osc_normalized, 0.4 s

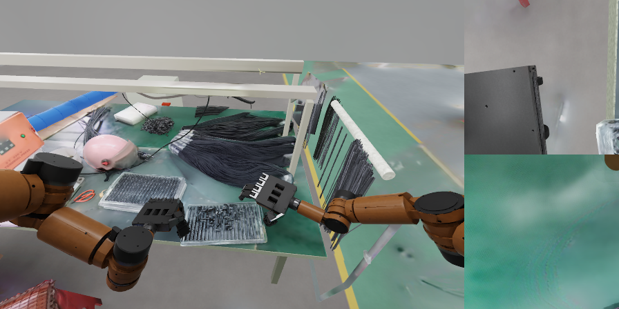R 628 -122 46, 15 3 -99, -93 -34 -15, 111, tips -83 -55 161, -147 -175 145, -124 -197 143, -38 -91 42, -19 -109 35. L 535 209 44, -17 -25 -95, 78 55 -28, 71, tips -94 70 153, -115 142 157, -94 163 152, -37 90 43, -19 109 35. Base. Head 0 39. Camera 95 -1 787, 78 0 -63, 0 -100 0

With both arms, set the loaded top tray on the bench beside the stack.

[0.003, -0.004, -0.024, 0.003, 0.002, -0.004, -0.47, 0.000, 0.000, 0.000, 0.000, 0.000, 0.000, 0.000, 0.000, 0.000, 0.000, 0.000, 0.000, 0.000, 0.000, 0.000, 0.000, -0.003, -0.026, 0.000, 0.000, 0.000, 0.07, 0.000, 0.000, 0.000, 0.000, 0.000, 0.000, 0.000, 0.000, 0.000, 0.000, 0.000, 0.000, 0.000, 0.000, 0.000, 0.000, 0.000, 0.000, 0.000, 0.000]
